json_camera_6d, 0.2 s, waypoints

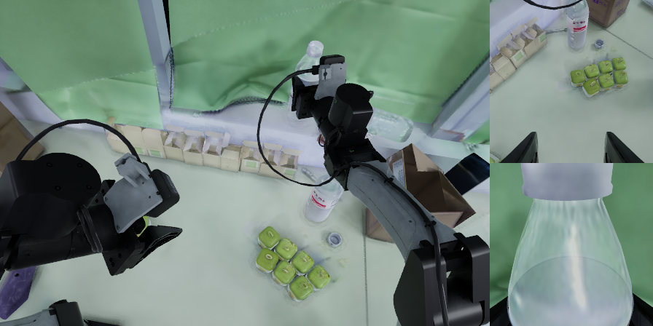R 141 -189 726, -22 -78 58, 97 -18 14, 62. L -114 80 469, 61 2 80, 52 75 -42, 45. Camera 814, 5 -51 -86
{"right": {"position": [0.141, -0.189, 0.726], "rotation": [0.003, -0.596, -0.803, 0.975, -0.177, 0.135], "gripper": 0.062}, "left": {"position": [-0.114, 0.080, 0.469], "rotation": [0.602, -0.667, -0.440, 0.521, 0.745, -0.417], "gripper": 0.045}}

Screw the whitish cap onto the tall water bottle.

{"right": {"position": [0.148, -0.210, 0.686], "rotation": [0.047, -0.483, -0.874, 0.976, -0.164, 0.143], "gripper": 0.023}, "left": {"position": [-0.114, 0.080, 0.469], "rotation": [0.602, -0.667, -0.440, 0.521, 0.745, -0.417], "gripper": 0.046}}
